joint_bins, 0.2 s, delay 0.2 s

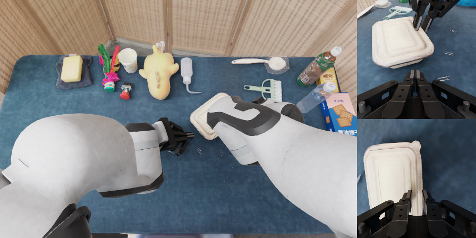R joints 1 16 8 -140 52 169 -42, 520 -189 61, 25 23 -94, -67 -66 -34, 17. L joints -30 24 6 -137 -129 136 116, 468 -47 42, 37 -73 -57, -89 -45 -1, 2. Camera 230 -29 833, 35 3 -93, 12 -99 1

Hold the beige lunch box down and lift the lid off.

129 128 127 128 128 128 128 1 128 128 128 128 128 128 128 0
